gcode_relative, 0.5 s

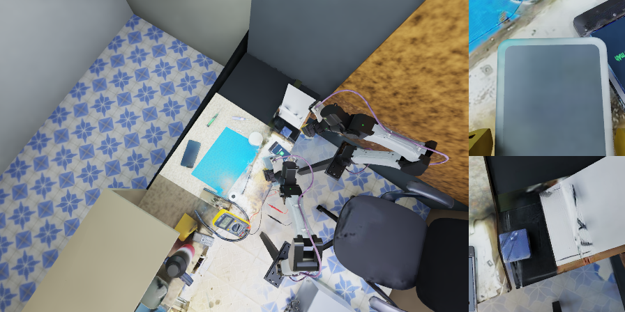R 267 -327 194, 54 -16 -83, -27 -96 1, 92. L 289 -72 53, 47 -34 -82, -61 -79 -2, 70. Camera 389 137 1120, 9 -14 -99, -84 -54 0

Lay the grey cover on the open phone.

T1 G91 G1 X-0.9 Y0.1 Z-1.1 A0.1 B0.0 C-0.1 S93.0
T2 G91 G1 X-18.8 Y-45.4 Z-4.6 A0.2 B0.9 C16.1 S56.0
